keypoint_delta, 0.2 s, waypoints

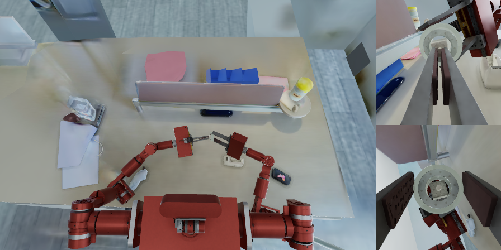R 137 1066 411, -86 14 49, 1 97 -26, 49. L 95 1072 406, 98 2 19, 18 21 -96, 3. Camera 1213, -1 91 41, 100 1 0

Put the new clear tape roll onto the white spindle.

R500499500499509498501495502 L504500501500499503502501494
